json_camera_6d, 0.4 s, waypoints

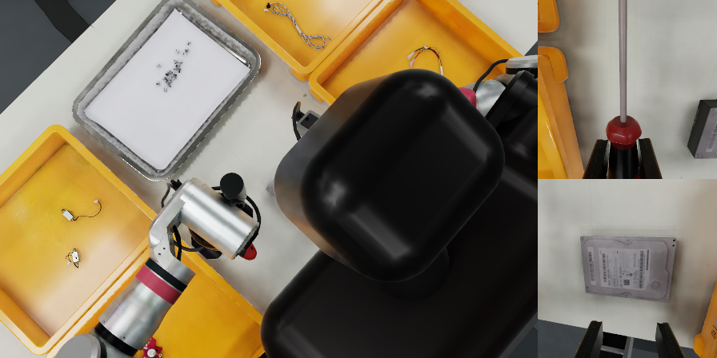R 121 -17 1057, -16 25 96, 66 -69 29, 48. L -80 97 1071, 1 17 98, 67 -73 12, 26. Camera 1163, 0 -16 -99
{"right": {"position": [0.121, -0.017, 1.057], "rotation": [-0.735, -0.676, 0.049, 0.658, -0.694, 0.292], "gripper": 0.048}, "left": {"position": [-0.080, 0.097, 1.071], "rotation": [-0.739, -0.662, 0.123, 0.674, -0.729, 0.121], "gripper": 0.026}}

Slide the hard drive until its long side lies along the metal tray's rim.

{"right": {"position": [0.134, 0.023, 1.096], "rotation": [-0.727, -0.686, 0.015, 0.678, -0.714, 0.175], "gripper": 0.048}, "left": {"position": [-0.080, 0.097, 1.071], "rotation": [-0.739, -0.662, 0.123, 0.674, -0.729, 0.121], "gripper": 0.000}}
